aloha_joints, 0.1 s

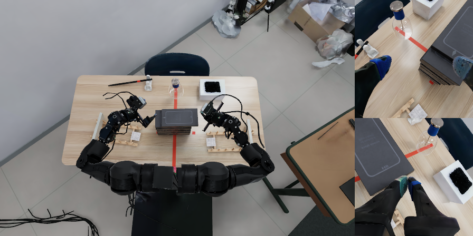R joints 29 66 -44 98 48 27 -21, 341 -145 232, 53 58 -61, 81 -56 17, 0. L joints -29 -55 37 95 -58 -27 31, 355 120 242, 52 -64 -56, -78 -63 -1, 95. Camera -37 -37 1210, 33 1 -94, 1 -100 -1
[-0.501, -0.962, 0.650, 1.654, -1.006, -0.473, 0.541, 0.99, 0.498, 1.146, -0.774, 1.709, 0.840, 0.472, -0.360, 0.00]

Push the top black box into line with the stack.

[-0.503, -0.964, 0.654, 1.654, -1.007, -0.472, 0.539, 1.00, 0.556, 1.117, -0.766, 1.707, 1.021, 0.426, -0.553, 0.00]
